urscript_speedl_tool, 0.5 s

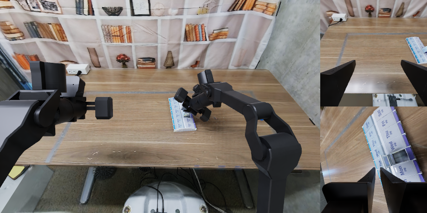R 109 543 507, -46 80 39, 78 58 -26, 9. L -229 358 350, 2 66 75, 100 -1 -2, 86. Camera 632, -1 72 70, 100 1 0

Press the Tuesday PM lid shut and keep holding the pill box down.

speedl(in_tool([0.011, 0.007, 0.040, -0.03, 0.16, 0.68]), a=5) # right
rq_move(255) # right
speedl(in_tool([-0.045, 0.149, 0.142, -0.46, -0.26, 0.32]), a=5) # left
rq_move(99) # left
